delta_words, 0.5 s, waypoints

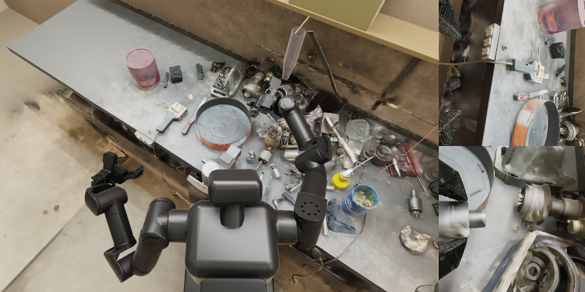R 170 1160 886, -14 86 50, 89 33 -32, 56. L -424 1151 575, 30 58 76, 92 2 -38, 95. Camera 1293, -2 87 49, 100 2 0

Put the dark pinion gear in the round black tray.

R left 94 down 62 near 1 tipaway 3 ccw 11 tipright 3 close 41
